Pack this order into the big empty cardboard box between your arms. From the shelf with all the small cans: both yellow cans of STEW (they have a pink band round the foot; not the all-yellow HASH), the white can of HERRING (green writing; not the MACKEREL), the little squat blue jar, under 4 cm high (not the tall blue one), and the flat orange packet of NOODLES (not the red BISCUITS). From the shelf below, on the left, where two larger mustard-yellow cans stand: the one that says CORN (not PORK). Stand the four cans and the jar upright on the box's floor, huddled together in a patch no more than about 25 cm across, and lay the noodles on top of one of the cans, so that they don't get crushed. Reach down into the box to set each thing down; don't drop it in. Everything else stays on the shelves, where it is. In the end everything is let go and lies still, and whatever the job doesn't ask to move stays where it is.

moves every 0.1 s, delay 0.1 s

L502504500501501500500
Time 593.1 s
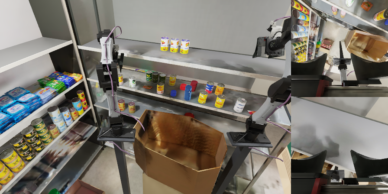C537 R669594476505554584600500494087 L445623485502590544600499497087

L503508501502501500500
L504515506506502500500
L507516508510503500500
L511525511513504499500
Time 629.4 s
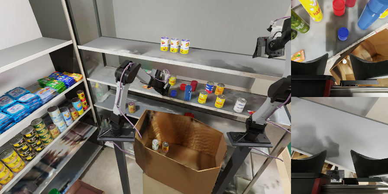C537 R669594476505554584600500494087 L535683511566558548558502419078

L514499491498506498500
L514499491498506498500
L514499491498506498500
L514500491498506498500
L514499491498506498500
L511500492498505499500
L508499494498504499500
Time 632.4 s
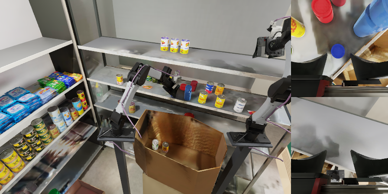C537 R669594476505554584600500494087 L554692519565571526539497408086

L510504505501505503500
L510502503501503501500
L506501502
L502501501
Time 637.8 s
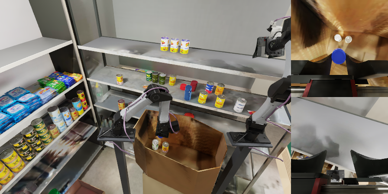C537 R669594476505554584600500494087 L526746454497573569599513491046

L497574489506469487490
L497577493506476489490
L496579494505481491490
L496573497504486493490
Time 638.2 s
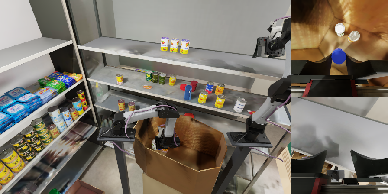C537 R669594476505554584600500494087 L525775448483573566598508518045

L497567499503489495490
L499553501504493496490
L500543502504495496490
L499531503504497498490
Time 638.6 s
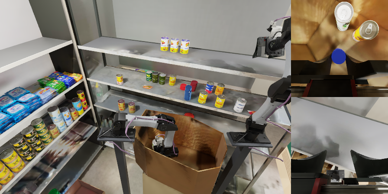C537 R669594476505554584600500494087 L524800446479574564596504527045

L499525504504497499490
L498518505504498499490
L499514505504498499490
L497509505504499500490
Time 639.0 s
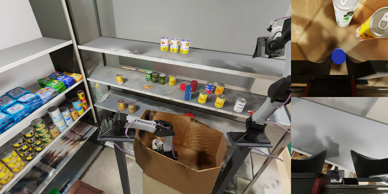C537 R669594476505554584600500494087 L524810446479574564596503528045

L497507505505499500490
L497505505505499500490
L497504505505499500490
L497501505505499500490
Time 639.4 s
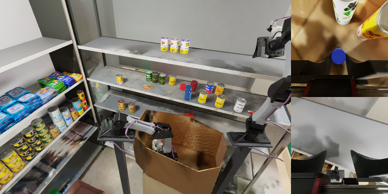C537 R669594476505554584600500494087 L524815446479574563596503529045

L497497505504499500490
L497496505504499500490
L497496505504499500490
L497496505504499500490
L497496505504499500490
L497496505504499500490
L497496505504499500490
L497496505504499500490
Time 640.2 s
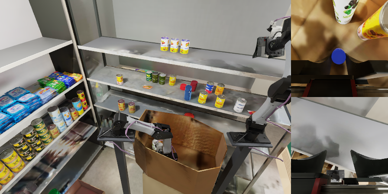C537 R669594476505554584600500494087 L524815446479574564596503529045

L496496505504500500490
L496497504503500500490
L496497503
L500496503
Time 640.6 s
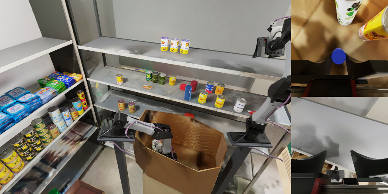C537 R669594476505554584600500494087 L523815446478573564595503530045

L501496503
L501496503
L502496503
L502496503
L502496503
L502496503
L502496503
L502496503
L502496503
L502496503
L503496503
L505497502
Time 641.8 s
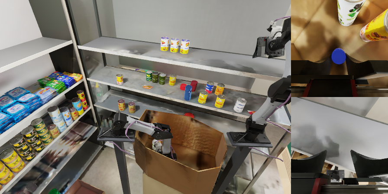C537 R669594476505554584600500494087 L522815447477573565595503530045

L505497502
L506497501
L506497501
L510493502501500499534
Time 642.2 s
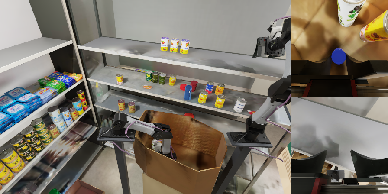C537 R669594476505554584600500494087 L521815447477572566595503530045

L515488502500500498534
L516488502500500497530
L516490501500500497500
L522486504500499497500
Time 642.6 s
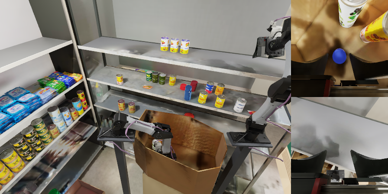C537 R669594476505554584600500494087 L521814447477571566595504530078

L526481507500499496500
L527472507500499496500
L523465506500499496500
L516459505500500497500
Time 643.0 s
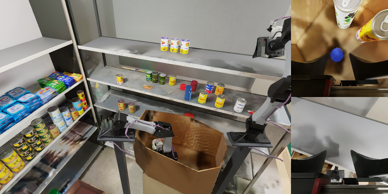C537 R669594476505554584600500494087 L524810448477571566596503530079

L511456504
L505442503
L503430504
L503419506500501498500
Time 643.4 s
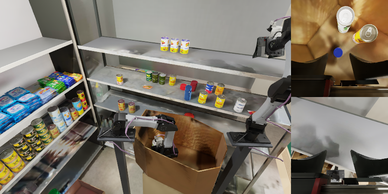C537 R669594476505554584600500494087 L522795448477571567596503529079

L504415509500502497500
L501414513501503498500
L496414516501503499500
L492416520502504500500
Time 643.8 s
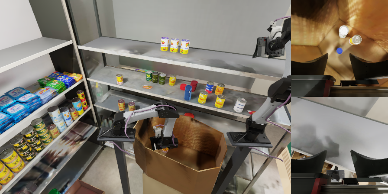C537 R669594476505554584600500494087 L520767449480571568596501528079

L490417523502506501500
L487420526503507501500
L484423527503508502500
L479428529504509503500
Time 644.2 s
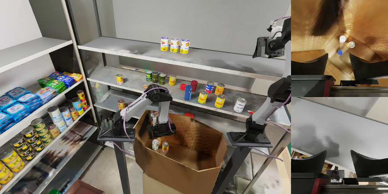C537 R669594476505554584600500494087 L516740455483569570597498525079

L475431530504510504500
L467437532504511506500
L462441534504512507500
L453449538503513508500
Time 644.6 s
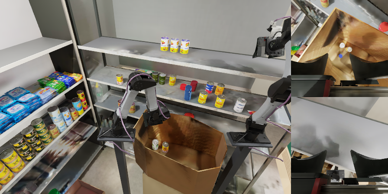C537 R669594476505554584600500494087 L507717465489565575598495519079

L446454539503514509500
L444465536501516510500
L446473532499518511500
L451481529498520510500
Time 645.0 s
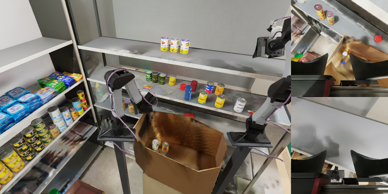C537 R669594476505554584600500494087 L489701480491559580599493516079

L457483528498521508500
L463479532501522506500
L468474538503522504500
L467476540503523503500
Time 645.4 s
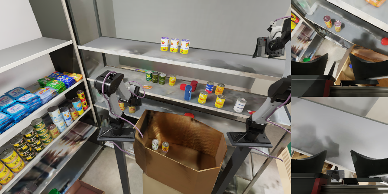C537 R669594476505554584600500494087 L469695490492558581599499510079

L465475545503523502500
L461472551505524501500
L459473553505525501500
L459473556506525500500
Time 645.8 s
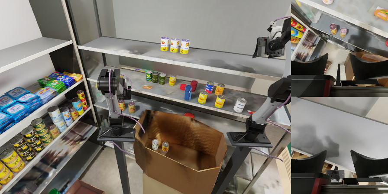C537 R669594476505554584600500494087 L450689504497557582600501503079

L459470560507525499500
L464471565508523499500
L469471568509521499500
L484476567508519499500
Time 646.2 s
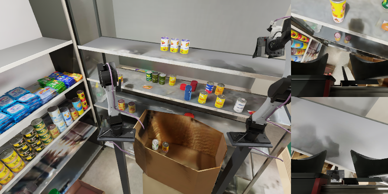C537 R669594476505554584600500494087 L433683523509556583599499490079

L495480564507516499500
L504485554505513499500
L507489546504510499500
L511493533503509499500
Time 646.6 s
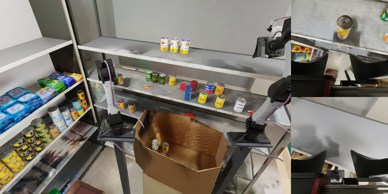C537 R669594476505554584600500494087 L427679542516553583598499481079

L514495525503508499500
L511496514502507499500
L509495510502506499500
L507495507502505499500
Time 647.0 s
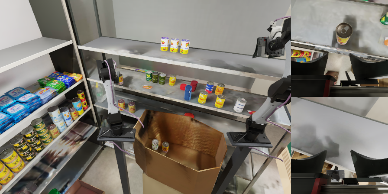C537 R669594476505554584600500494087 L429679548518552583598500479079

L506495507502505499500
L506495507502505499500
L506495507502505499500
L506495507502505499500
L506495507502505499500
L507496505502505499500
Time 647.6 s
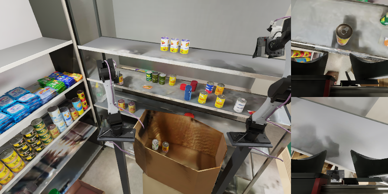C537 R669594476505554584600500494087 L429679549519552583598500478079

L506498503502504499500
L504499501501503499500
L502499501
L501499501
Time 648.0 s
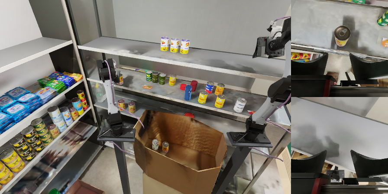C537 R669594476505554584600500494087 L430678550521551583597499476079

hold
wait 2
L504502508501501500509
L508504515501501501509
L515509526500501501505
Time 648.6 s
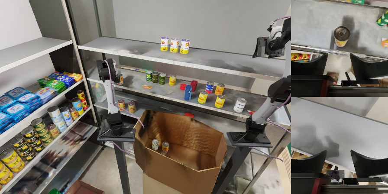C537 R669594476505554584600500494087 L431679551523551583597498475084

L519512535
L515512537
L509512533499496500500
L502507524499495499500
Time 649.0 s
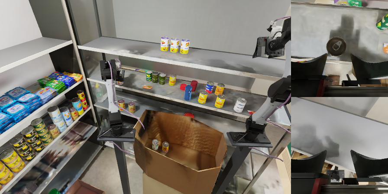C537 R669594476505554584600500494087 L438683562526550583595500470086

L499502517499495499500
L497500509499496499500
L497500505500496500500
L498502501499497499500
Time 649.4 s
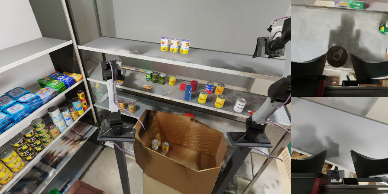C537 R669594476505554584600500494087 L439683568525550583596500471086

L498503500499497499500
L498503500499497499500
L498503500499497499500
L498503500499497499500
L498503500499497499500
L498502500499497500500
L498502500
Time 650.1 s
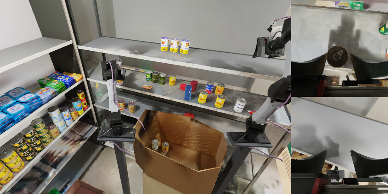C537 R669594476505554584600500494087 L439683568524550583596500472086

L499502500
hold
hold
hold
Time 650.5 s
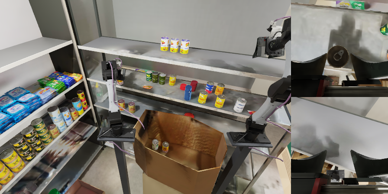C537 R669594476505554584600500494087 L438684568523550583596500473086

hold
hold
hold
L500501500500500499460
L500501500500500499460
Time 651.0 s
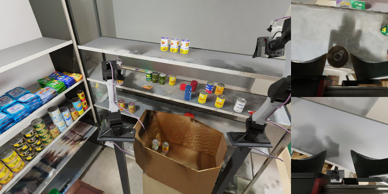C537 R669594476505554584600500494087 L438684568523551583597500474078

L500501500500500500460
L500501500500500500460
L500501500500500500460
L500501499500500500460
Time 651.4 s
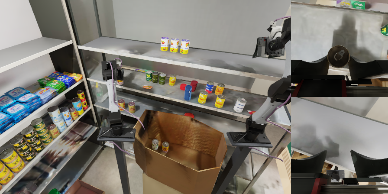C537 R669594476505554584600500494087 L438684568522551583597500474058

L499481499505500500490
L498461498509500500490
L497460497512499499490
L496460495513499498490
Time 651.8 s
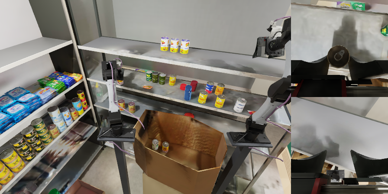C537 R669594476505554584600500494087 L438684568522549584597500475058

L496458494515499498490
L498456492515499497490
L500455490515500497490
L500453489515500497490
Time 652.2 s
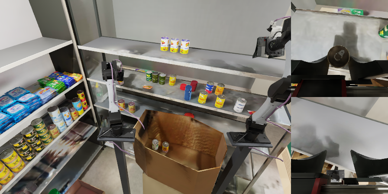C537 R669594476505554584600500494087 L439683567521540589597501477058

L502451486516500497490
L505451483516500497490
L509451477516500496490
L513451473516500496490
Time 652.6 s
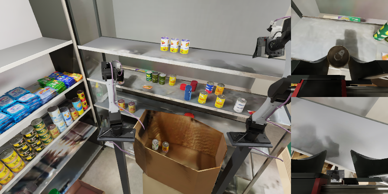C537 R669594476505554584600500494087 L440678563520529594598500479058

L514451469513499497490
L517452468511498498490
L521452465510497499490
L523452462509496500490
